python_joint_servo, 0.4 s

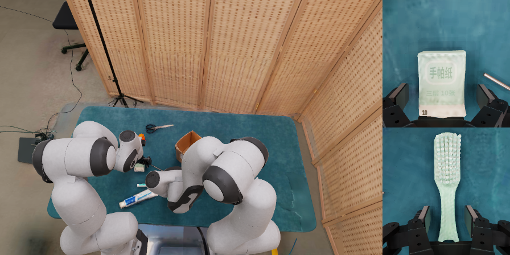R joints 5 15 43 -154 -52 147 116, 240 5 25, 12 -26 -96, -91 -41 -1, 42. L joints 14 13 -15 -156 16 168 -63, 392 219 21, 0 0 -100, 3 -100 0, 80. Camera -127 -47 1245, 54 -1 -84, 2 -100 2
right.servo_j([0.079, 0.256, 0.742, -2.689, -0.907, 2.565, 2.028])
right.gripper.move(0.042)
left.servo_j([0.249, 0.235, -0.264, -2.716, 0.279, 2.934, -1.095])
left.gripper.move(0.080)

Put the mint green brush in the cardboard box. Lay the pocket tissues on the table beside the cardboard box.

right.gripper.move(0.002)
left.servo_j([0.249, 0.235, -0.264, -2.715, 0.279, 2.930, -1.095])
left.gripper.move(0.040)
